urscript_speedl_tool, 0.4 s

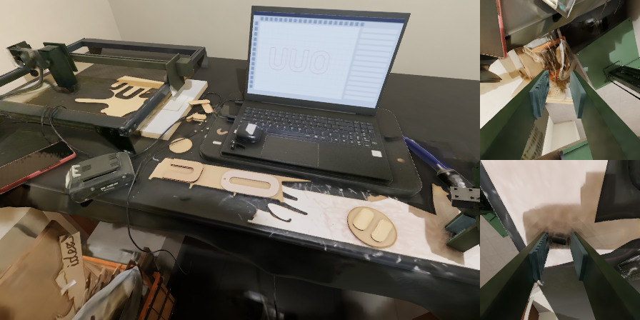R 361 358 183, -1 100 0, 49 0 87, 28. L -387 251 186, 0 100 1, 84 1 -54, 27. Base. Head -3 44. Camera 377, -1 70 71, 100 1 0

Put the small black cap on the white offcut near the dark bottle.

speedl(in_tool([-0.004, 0.005, 0.000, -0.01, -0.01, 0.00]), a=5) # right
rq_move(174) # right
speedl(in_tool([0.000, 0.000, 0.000, 0.00, 0.00, 0.00]), a=5) # left
rq_move(179) # left
set_base([0.000, 0.000, 0.000])
set_head([0.00, 0.00])
